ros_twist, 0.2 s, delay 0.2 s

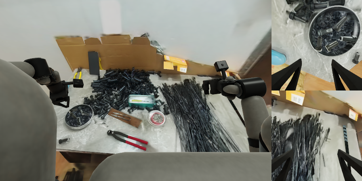R 518 -343 164, 74 -13 -66, 1 -98 20, 89. L 449 401 108, 1 -1 -100, -90 -43 -1, 59. Base. Camera 67 62 592, 69 -1 -72, 0 -100 2

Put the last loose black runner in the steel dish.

right_twist: {linear: {x: 0.000, y: 0.000, z: 0.000}, angular: {x: 0.00, y: 0.00, z: 0.00}}
right_gripper: {position: 0.089}
left_twist: {linear: {x: -0.045, y: 0.084, z: -0.012}, angular: {x: 0.01, y: 0.03, z: -0.06}}
left_gripper: {position: 0.060}
cmd_vel: {linear: {x: 0.000, y: 0.000}, angular: {z: 0.00}}
